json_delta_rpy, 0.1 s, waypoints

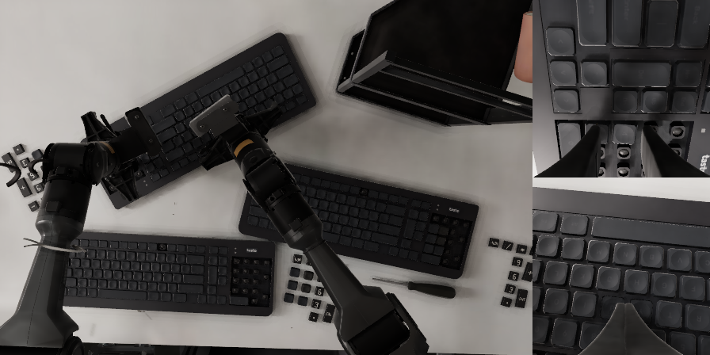R 491 96 25, 42 34 -84, 62 -78 0, 0. L 419 287 32, 0 1 -100, -87 -49 0, 30. Camera 470 14 872, -10 2 -99, 3 -100 -2

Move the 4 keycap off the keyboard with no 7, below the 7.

{"right": {"position": {"x": -11.7, "y": -9.1, "z": -26.0}, "rotation": {"roll": -1.8, "pitch": 2.3, "yaw": 0.0}}, "left": {"position": {"x": -2.5, "y": 7.3, "z": -4.8}, "rotation": {"roll": 0.1, "pitch": 0.9, "yaw": -0.4}, "grip": 0.31}}
